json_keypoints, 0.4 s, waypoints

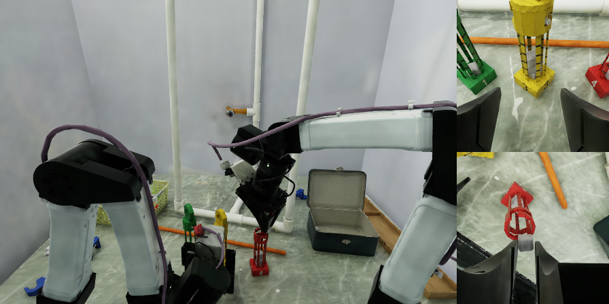R 189 -85 148, 33 18 -93, 74 -66 14, 16. L 163 35 49, 98 -17 -9, -17 -99 -1, 64. Camera -321 -11 520, 94 3 -35, 3 -100 0
{"right": {"points": [148.9, -106.5, 259.1, 175.7, -73.4, 145.5, 202.0, -96.8, 150.5]}, "left": {"points": [45.4, 55.4, 59.7, 156.2, -5.9, 48.5, 170.3, 76.6, 49.5]}}

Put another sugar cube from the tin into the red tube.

{"right": {"points": [149.9, -102.7, 261.9, 184.0, -71.6, 150.7, 199.1, -84.4, 153.5]}, "left": {"points": [45.5, 55.6, 59.7, 156.2, -5.8, 48.4, 170.4, 76.6, 49.5]}}
